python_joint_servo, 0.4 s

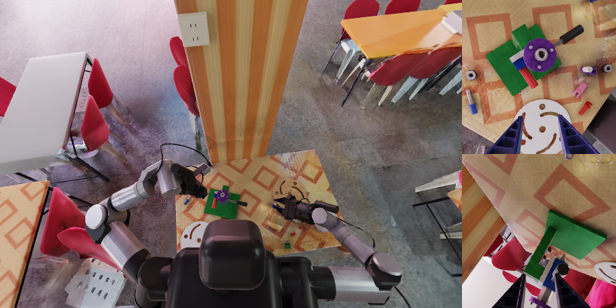R joints 1 -85 25 -113 -125 23 -20, 341 -245 210, 46 56 -69, -87 12 -48, 28. L joints -71 69 -36 -120 96 87 63, 348 106 388, 16 -36 -92, -69 -71 16, 35. Camera 37 -32 1314, 48 2 -88, 0 -100 -2
right.servo_j([0.017, -1.483, 0.429, -1.972, -2.187, 0.403, -0.355])
right.gripper.move(0.028)
left.servo_j([-1.236, 1.200, -0.634, -2.090, 1.674, 1.511, 1.104])
left.gripper.move(0.035)

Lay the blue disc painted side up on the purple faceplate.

right.servo_j([-0.040, -1.532, 0.471, -1.933, -2.122, 0.436, -0.336])
right.gripper.move(0.027)
left.gripper.move(0.036)
